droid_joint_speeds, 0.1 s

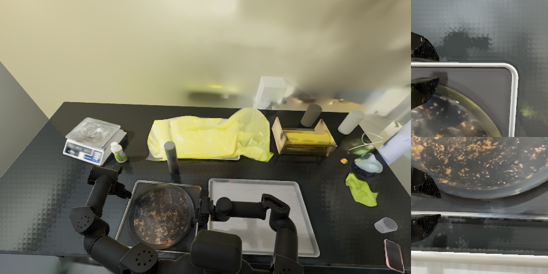R joints -72 -20 94 -110 -160 1 -75, 280 96 65, -9 19 -98, 1 -98 -20, 23. L joints -65 68 -60 -64 51 81 -39, 408 559 65, 9 -19 -98, 3 -98 19, 22. Camera -42 39 1235, 65 4 -76, 9 -100 2

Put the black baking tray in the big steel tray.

[-0.01, 0.08, 0.02, 0.05, -0.03, -0.03, -0.12, 0.78, -0.01, -0.06, 0.00, 0.01, -0.03, 0.01, 0.07, 0.78]
